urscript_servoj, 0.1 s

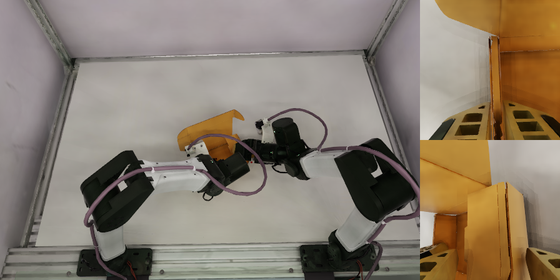R joints 26 98 35 22 -30 35, 312 -58 51, 37 74 -56, 25 -66 -71, 55. L joints -59 106 61 -38 -39 -79, 259 72 36, 58 24 -78, 38 -92 0, 6. Camera -141 21 943, 49 2 -87, -1 -100 -3
servoj([0.4586, 1.7073, 0.6177, 0.3914, -0.5283, 0.6111]) # right
rq_move(105) # right
servoj([-1.0237, 1.8507, 1.0617, -0.6594, -0.6738, -1.3847]) # left
rq_move(237) # left

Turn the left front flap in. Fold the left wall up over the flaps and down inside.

servoj([0.4794, 1.7075, 0.6377, 0.3522, -0.4932, 0.5664]) # right
rq_move(108) # right
rq_move(239) # left
